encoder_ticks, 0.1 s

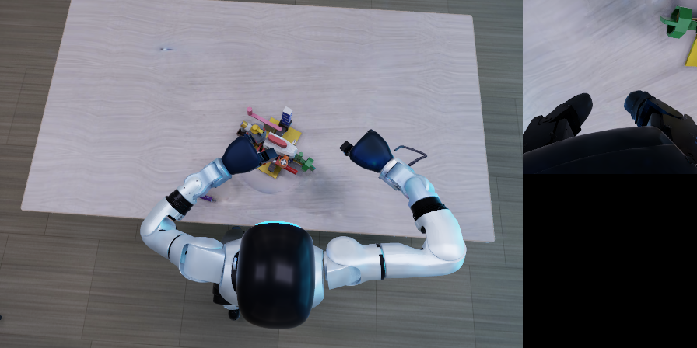R joints -67 -103 74 -10 -29 -22 -26, 280 -229 189, 22 -12 -97, 45 89 -1, 32, tips -18 69 128, -17 109 126, -51 51 54. L joints -28 53 -28 -20 38 -14 11, 261 24 186, 27 -52 -81, 23 -79 58, 25, tips 2 66 126, 3 98 131, 43 43 56. Camera 31 27 996, 23 1 -97, 3 -100 0
1281,880,2888,1935,1715,1794,1753,32,-18,69,128,-17,109,126,-51,51,54,1726,2647,1725,1815,2486,1890,2176,25,2,66,126,3,98,131,43,43,56

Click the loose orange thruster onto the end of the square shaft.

1281,880,2888,1935,1715,1794,1753,39,-18,69,128,-17,108,126,-51,51,53,1717,2624,1722,1793,2481,1912,2161,0,2,66,126,3,98,131,43,43,56
